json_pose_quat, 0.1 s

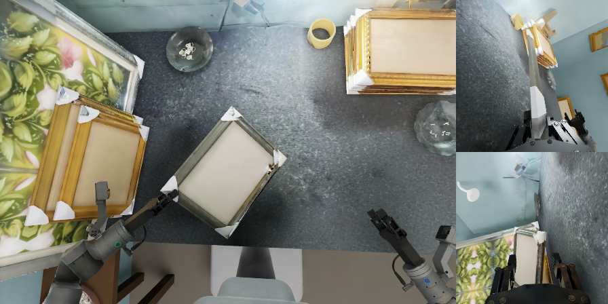R 231 -320 164, 83 55 -11, -11 -3 -99, 50. L 276 217 239, 63 -72 -27, -15 -46 88, 20. Camera 298 4 880, 13 11 -99, 2 -99 -11
{"right": {"position": [0.231, -0.320, 0.164], "rotation": [0.594, -0.649, 0.366, -0.303], "gripper": 0.050}, "left": {"position": [0.276, 0.217, 0.239], "rotation": [0.508, 0.789, 0.117, 0.327], "gripper": 0.020}}

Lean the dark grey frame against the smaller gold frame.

{"left": {"position": [0.272, 0.244, 0.251], "rotation": [0.462, 0.800, 0.104, 0.368], "gripper": 0.000}}
